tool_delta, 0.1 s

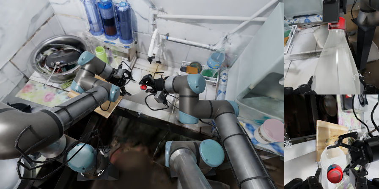R 17 713 466, -65 66 39, -58 -75 31, 57. L -48 791 505, 69 72 -7, -32 21 -92, 78. Camera 986, 1 86 51, 100 -1 0

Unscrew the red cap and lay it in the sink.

R501498503500501501461 L500500500500500500460
